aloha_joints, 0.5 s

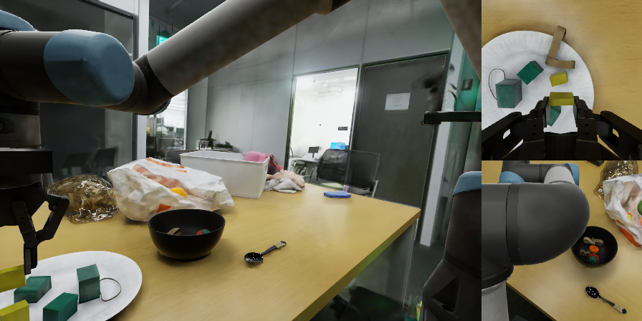R joints -149 -57 88 -121 -90 -140, 503 454 86, 0 0 -100, 16 99 0, 29. Camera 95 492 276, 62 -77 -12, -77 -63 7
[-2.606, -0.996, 1.543, -2.113, -1.574, -2.446, 0.34]

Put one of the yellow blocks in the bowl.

[-2.929, -1.196, 1.781, -2.157, -1.574, -2.262, 0.00]
